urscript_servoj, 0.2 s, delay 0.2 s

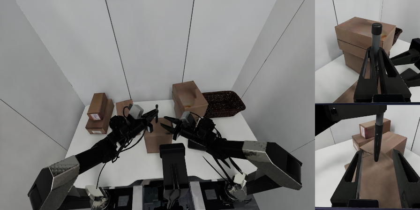R joints 51 87 -43 -45 8 3, 242 -3 291, 52 85 2, 85 -52 -5, 41. L joints -48 81 -55 -27 -2 0, 264 36 338, 65 -76 -1, -76 -65 0, 9. Camera -106 36 799, 66 -2 -75, -6 -100 -3
servoj([0.8850, 1.5101, -0.7425, -0.7855, 0.1400, 0.0455]) # right
rq_move(147) # right
servoj([-0.8300, 1.4174, -0.9603, -0.4693, -0.0342, -0.0018]) # left
rq_move(232) # left

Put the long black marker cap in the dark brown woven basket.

servoj([0.9010, 1.6227, -0.8536, -0.7848, 0.1248, 0.0408]) # right
rq_move(170) # right
servoj([-0.8318, 1.4143, -0.9566, -0.4724, -0.0356, -0.0018]) # left
rq_move(255) # left
